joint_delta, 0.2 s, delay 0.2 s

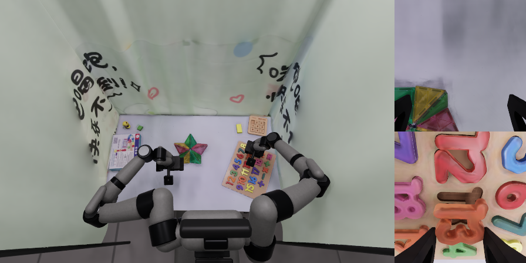R joints -51 55 -66 -84 -45 -39 -50, 413 -268 42, 1 1 -100, 40 91 1, 42. L joints -4 74 -6 -141 -22 -50 -93, 303 187 142, -2 0 -100, -2 100 0, 89. Camera -17 39 1188, 45 1 -89, -1 -100 -2

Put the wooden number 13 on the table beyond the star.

R495462515507612634419493 L500500500500500500500499
